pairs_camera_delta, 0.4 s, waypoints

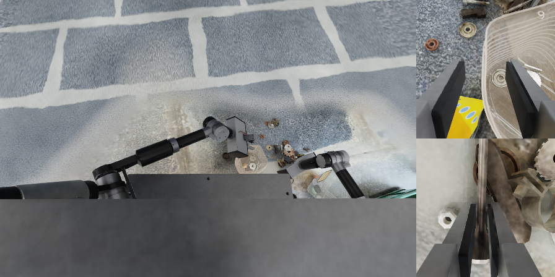R 376 150 967, -7 25 97, 87 -46 18, 7. L 197 30 898, 65 28 70, 1 93 -37, 26. Base. Camera 984, 0 -36 -93

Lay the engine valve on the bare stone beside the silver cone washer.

R: rotation rx=+0.0 ry=+0.0 rz=+0.0 grip=-6 | L: position x=-2 y=-2 z=-3 rotation rx=+0.2 ry=+0.0 rz=+0.4 | base forward=+0 left=+0 turn_left=+0.0
